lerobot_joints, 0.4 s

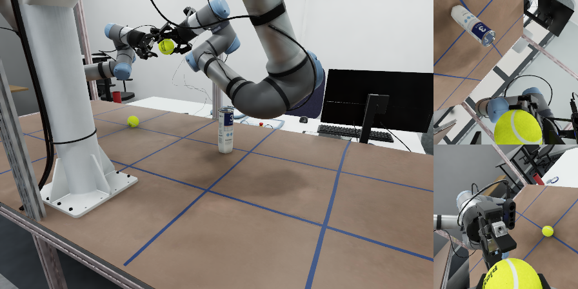R joints 54 -52 104 -24 141 71, 450 -45 477, 1 88 -47, 67 -36 -65, 68. L joints -47 -135 -91 -179 -127 -162, 451 -30 475, -1 -98 -21, 67 -17 73, 87. Camera -507 -817 520, 81 44 -38, 48 -88 1
{"right_j1.pos": 54.2, "right_j2.pos": -51.7, "right_j3.pos": 103.5, "right_j4.pos": -23.5, "right_j5.pos": 140.8, "right_j6.pos": 70.7, "right_grip.pos": 77, "left_j1.pos": -47.3, "left_j2.pos": -134.8, "left_j3.pos": -91.4, "left_j4.pos": -178.5, "left_j5.pos": -126.8, "left_j6.pos": -162.4, "left_grip.pos": 100}

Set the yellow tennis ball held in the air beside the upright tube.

{"right_j1.pos": 55.5, "right_j2.pos": -52.4, "right_j3.pos": 104.2, "right_j4.pos": -23.0, "right_j5.pos": 141.8, "right_j6.pos": 71.6, "right_grip.pos": 33, "left_j1.pos": -48.3, "left_j2.pos": -134.0, "left_j3.pos": -92.5, "left_j4.pos": -178.7, "left_j5.pos": -127.5, "left_j6.pos": -163.3, "left_grip.pos": 99}
